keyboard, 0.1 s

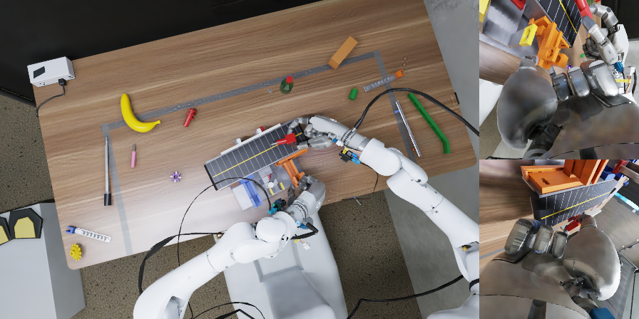R 167 994 172, -71 63 -32, 15 -31 -94, 28, tips -62 -146 230, -60 -183 230, -28 -145 132, -7 -147 129, 13 -153 122. L 189 1027 33, -27 72 64, 91 -3 42, 27, tips -67 149 217, -68 188 220, -33 152 123, -12 154 120, 8 159 113. Camera 1133, 0 99 11, 100 0 0

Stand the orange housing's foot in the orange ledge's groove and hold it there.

R> d4 s5 k2 e3 j2 x28 L> x27
